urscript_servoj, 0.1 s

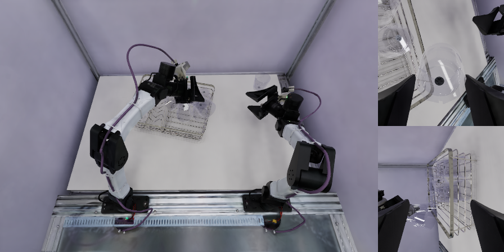R joints -13 85 45 20 -42 66, 409 -254 198, 83 50 -24, -10 -28 -95, 89. L joints -28 106 98 -32 29 -27, 388 -8 239, 38 -74 -55, -40 -67 63, 68. Camera -163 16 948, 51 1 -86, -1 -100 -2
servoj([-0.2217, 1.4892, 0.7936, 0.3543, -0.7361, 1.1483]) # right
rq_move(3) # right
servoj([-0.4855, 1.8435, 1.7097, -0.5505, 0.5010, -0.4718]) # left
rq_move(61) # left

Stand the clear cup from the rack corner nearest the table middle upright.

servoj([-0.1425, 1.3529, 0.6685, 0.6305, -0.7475, 1.5223]) # right
rq_move(0) # right
servoj([-0.5157, 1.7989, 1.4019, 0.1039, 0.4298, -1.0915]) # left
rq_move(108) # left
